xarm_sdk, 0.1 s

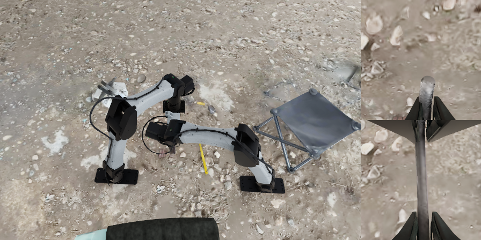R 202 81 113, 56 2 -83, 6 -100 2, 14. L 291 86 106, -1 2 -100, 7 -100 -3, 12. Camera -180 25 936, 48 3 -88, 6 -100 0
right.set_servo_cartesian([202.0, 80.8, 112.9, 178.6, -34.0, 4.1])
right.set_gripper_position(123)
left.set_servo_cartesian([291.4, 85.9, 106.3, -178.6, 0.7, 4.2])
left.set_gripper_position(104)

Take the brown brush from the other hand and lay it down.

right.set_servo_cartesian([203.6, 80.9, 115.7, 178.8, -34.5, 4.1])
right.set_gripper_position(0)
left.set_servo_cartesian([290.3, 88.0, 108.1, -179.3, 0.9, 3.6])
left.set_gripper_position(0)
